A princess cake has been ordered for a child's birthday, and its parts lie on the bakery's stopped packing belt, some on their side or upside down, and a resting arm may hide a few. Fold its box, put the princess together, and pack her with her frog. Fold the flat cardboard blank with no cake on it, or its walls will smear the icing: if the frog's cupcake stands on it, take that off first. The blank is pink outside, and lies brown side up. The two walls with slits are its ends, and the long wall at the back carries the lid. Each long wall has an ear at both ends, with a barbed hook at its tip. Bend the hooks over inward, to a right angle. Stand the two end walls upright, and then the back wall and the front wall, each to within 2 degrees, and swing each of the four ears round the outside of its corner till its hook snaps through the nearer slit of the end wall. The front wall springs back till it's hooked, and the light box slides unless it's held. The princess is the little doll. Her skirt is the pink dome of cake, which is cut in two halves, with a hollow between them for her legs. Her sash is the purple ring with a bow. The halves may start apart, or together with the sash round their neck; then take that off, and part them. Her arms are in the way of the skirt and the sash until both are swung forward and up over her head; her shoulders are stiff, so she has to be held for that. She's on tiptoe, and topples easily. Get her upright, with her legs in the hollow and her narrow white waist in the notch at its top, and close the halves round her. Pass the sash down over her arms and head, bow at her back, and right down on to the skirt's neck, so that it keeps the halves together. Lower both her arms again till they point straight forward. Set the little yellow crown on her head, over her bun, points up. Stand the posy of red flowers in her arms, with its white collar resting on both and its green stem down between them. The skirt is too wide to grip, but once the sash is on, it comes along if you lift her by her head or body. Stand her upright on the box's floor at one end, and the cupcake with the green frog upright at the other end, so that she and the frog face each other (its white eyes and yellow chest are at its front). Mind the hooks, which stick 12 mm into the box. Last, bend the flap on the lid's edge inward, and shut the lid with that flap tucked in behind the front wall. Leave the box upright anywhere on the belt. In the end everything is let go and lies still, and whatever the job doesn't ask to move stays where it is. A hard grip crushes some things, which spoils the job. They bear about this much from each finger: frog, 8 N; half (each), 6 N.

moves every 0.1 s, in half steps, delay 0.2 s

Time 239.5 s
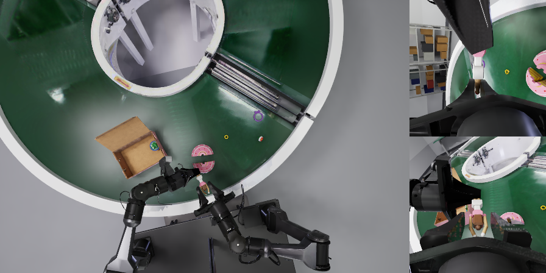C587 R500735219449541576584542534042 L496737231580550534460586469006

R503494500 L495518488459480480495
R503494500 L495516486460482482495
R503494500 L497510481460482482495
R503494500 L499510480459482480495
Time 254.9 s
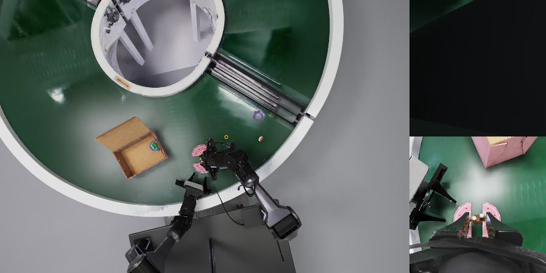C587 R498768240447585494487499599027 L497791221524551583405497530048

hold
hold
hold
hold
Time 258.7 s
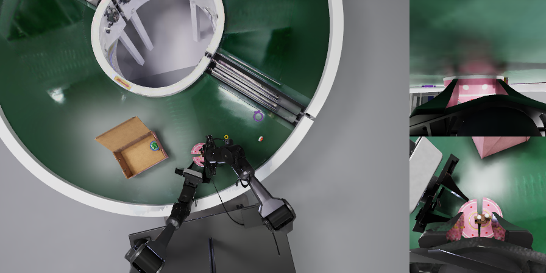C587 R498778244449586493487501599044 L496793234524551583405497530048

L497500505
L497500505
L497500505
L498500504
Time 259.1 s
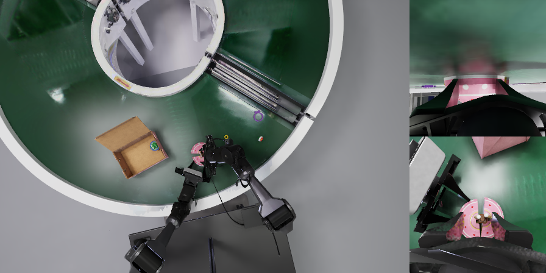C587 R498778244449586493487501599044 L496793235525551582405497530048

L497500503
hold
hold
R500500500500500500515 L498500501502498499532
R500500500500500500515 L498500501500498500532
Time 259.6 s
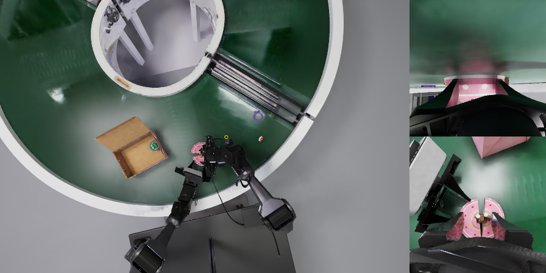C587 R498778244449586493487501599044 L496793235525551583405497530048

R500500500500500500507 L500498500502498499519
L504494499
L504492499
L504494499
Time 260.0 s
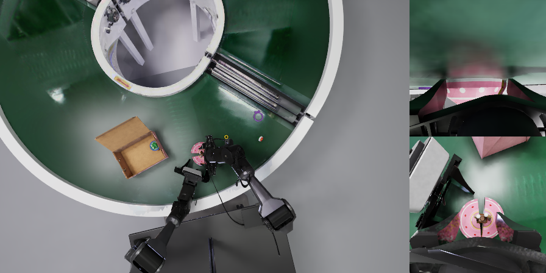C587 R498778244449586493487501599059 L495793235523551583404497529079

L503496497
R500500503 L503496497
R501500507 L502496499
R501500513 L504498502500498500500
R500500516 L508498506500496500500
R501500520 L509498511500494500500
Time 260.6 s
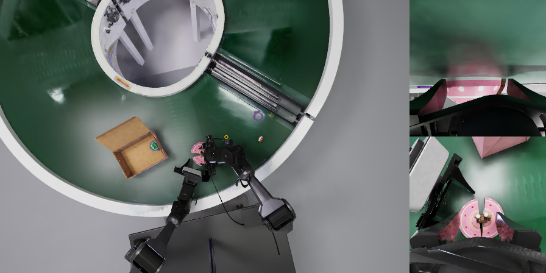C587 R498777244449586493487500599059 L495793236523551583404497528079

R503504519 L511498512501494502500
R505504514 L511504512500494503500
R504506510 L511506512498494501500
R504504507 L506506510
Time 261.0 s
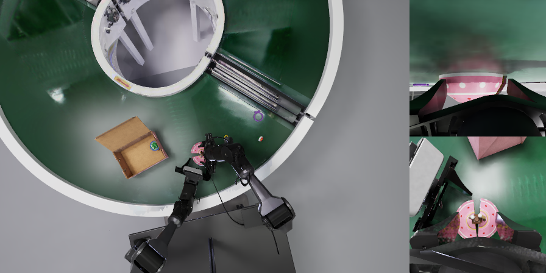C587 R497777246449586494488500599059 L496792237520550584403498524079

R504504505 L500508506
R504504505 L495508504
R504504505 L495508504
R503504503 L495508504
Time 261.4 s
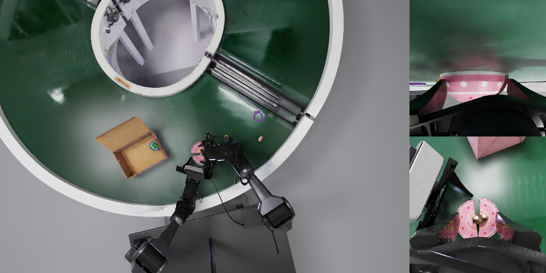C587 R497777246449586494488500599059 L497792238518550585402498522079

L494508505
L492508507
L494508508
L492508509
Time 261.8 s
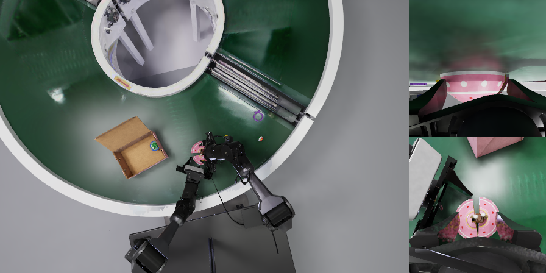C587 R498777247449586493488500599059 L497792239518550585403498522079

L495510510
L494510511
L495510510
L495510507
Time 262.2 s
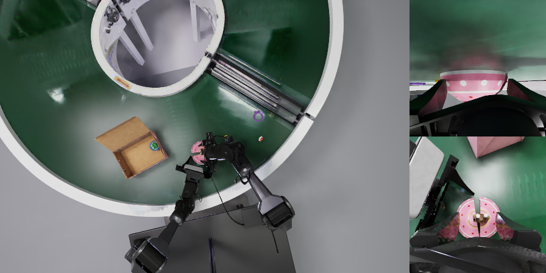C587 R498777247449586493488500599059 L496791239518549585403498522079

L495510507
L495510504
L495510504
L495512504
L495510504
L497510503
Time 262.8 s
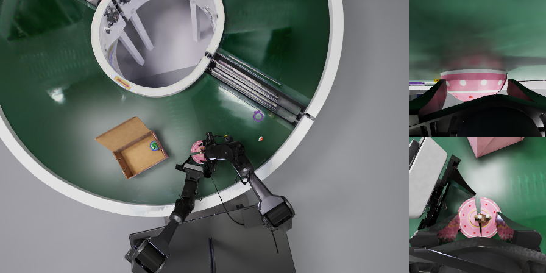C587 R498777247449586493488500599059 L496791240518549585403498522079

L497510500
L497510497
L499506498
hold
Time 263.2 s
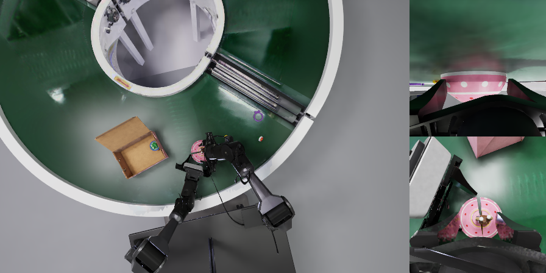C587 R498777247449586493488500599059 L496792241518550585403498523080

hold
hold
hold
hold
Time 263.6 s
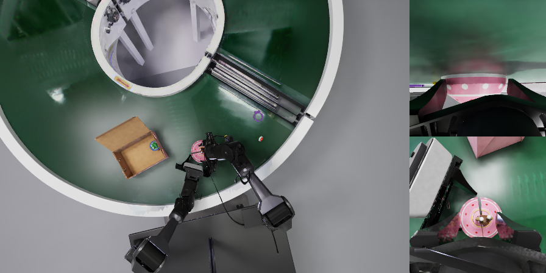C587 R498777247449586493488500599059 L496792241518551584403498523080

R507470502 L493496474498502501500
R515442502502498499500 L486490451497504503500
R531438508510486494500 L470476436489508499500
R543442513519474489500 L463456437483512493500
R533464511518478490500 L478460456488512492500
R535484512516478488500 L468456469488508492500
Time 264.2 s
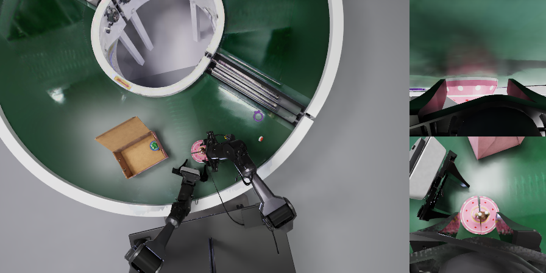C587 R500771248451587493483499599059 L491792234519555581403498524080

R537498515516480488500 L457452472486506493500
R543502519519476489500 L445446468484506490500
R545502522521474487500 L443444468485506495500
R545502522521474487500 L441446466486506499500
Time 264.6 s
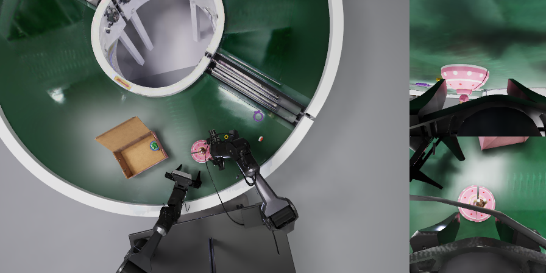C587 R506769250457590494470492595059 L485784229525560576404505528080

R547502520521474487500 L440448468486504502500
R548502522522474486500 L439450466484500506500
R548504522522474486500 L440450468485498510500
R550506520521474484500 L441448472486496512500
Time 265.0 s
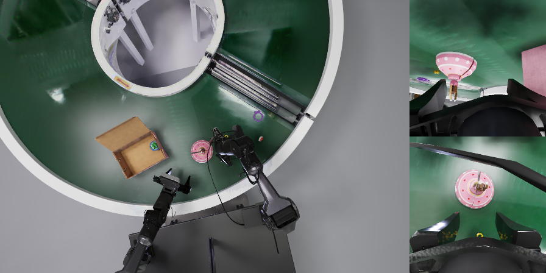C587 R513770254463593497456485589059 L474775224527565571405507530080

R551508522521472484500 L441446475488494513500
R552506523522472483500 L439446473488494516500
R549506523522474486500 L444450475488494516500
R556506528525470483500 L460466482491494511500
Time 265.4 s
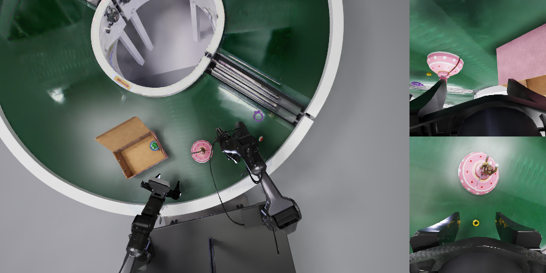C587 R520771256470595501442481580059 L463766220521572567404501529080

R561508534530466482500 L477480488492496507500
R568508539533462480500 L493492495494498502500
R571508542534462478500
R571508542534460478500 L506500500
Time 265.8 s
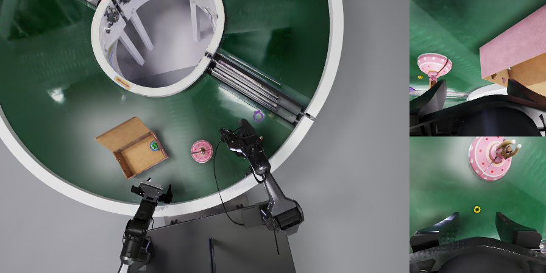C587 R528773259476597506428478566059 L456760217514575564404495526080

R569506543534460478500 L506502500
R571506545536460477500 L506502500
R571506545537460478500 L506502500
R571506545537460478500 L506502500
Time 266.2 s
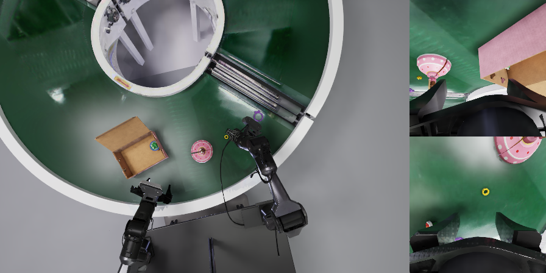C587 R539775264483597516414477546059 L456759217513576564404494526080

R569506546537458478500 L504504499
R568506547537458476500 L504504499
R566508548537458476500 L503504500
R565514547538458477500 L503504500
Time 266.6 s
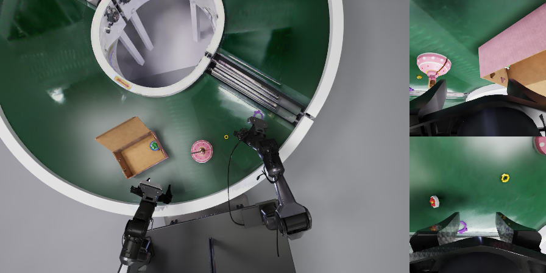C587 R549778269486595526405480523059 L456759217513576564403495526080

R561516545537460478500
R543508537531472484500
R530508535528476486500
R522510531525480489500
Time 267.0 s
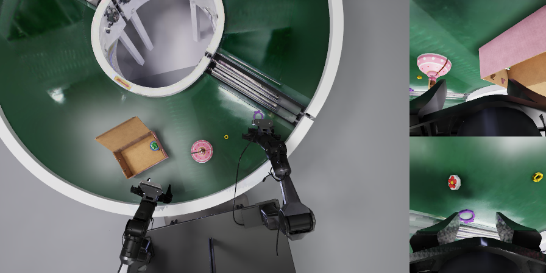C587 R560782274489592537401488499059 L456759217513576563403495525080

R523510530525480489500
R521510527521484490500
R515508524518490493500
R513508524516492494500
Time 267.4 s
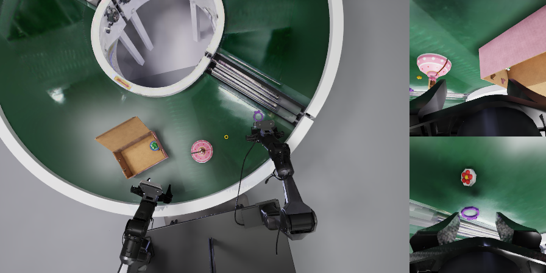C587 R563784276488589543401493486059 L456760217513576563403496525080

R513508524516492494500
R515508524518492493500
R517510522516492491500
R516508521515494493500
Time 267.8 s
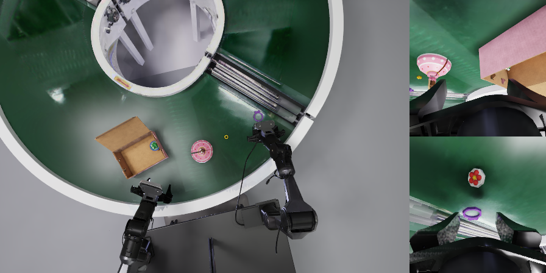C587 R564786277487588546402496480059 L456760217513576563403496525080

R511504519513498494500
R510500518510500496500
R509498516510502496500
R507496515509502498500
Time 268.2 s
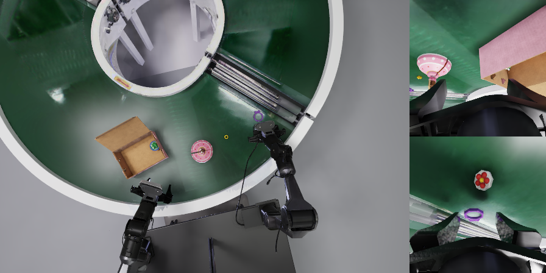C587 R566788278487587548403499476059 L456760217513576563403496526080

R507496515509502498500
R507496515509502498500
R506496513509502498500
R505498509
